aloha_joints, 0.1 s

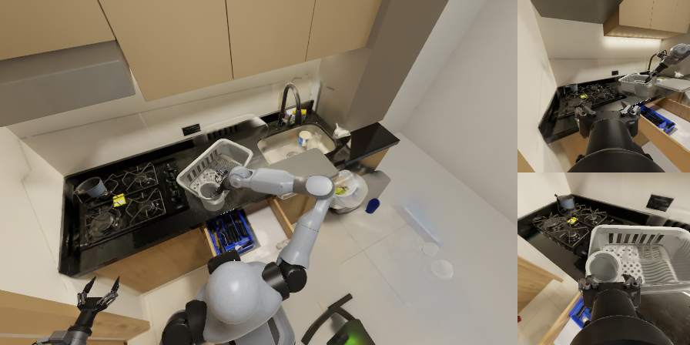R joints -108 -48 83 103 133 -41 13, 567 -82 140, 48 35 -80, 57 -82 -1, 89. L joints 125 -55 -124 -122 -65 34 55, 298 439 235, 89 -38 -26, -40 -92 -3, 90. Camera -142 -11 1185, 55 -26 -80, -42 -91 0
[2.183, -0.963, -2.159, -2.135, -1.136, 0.596, 0.954, 1.00, -1.892, -0.834, 1.448, 1.796, 2.318, -0.715, 0.227, 0.99]

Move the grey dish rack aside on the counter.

[2.183, -0.963, -2.159, -2.135, -1.136, 0.596, 0.954, 1.00, -1.869, -0.832, 1.416, 1.796, 2.295, -0.725, 0.170, 1.00]
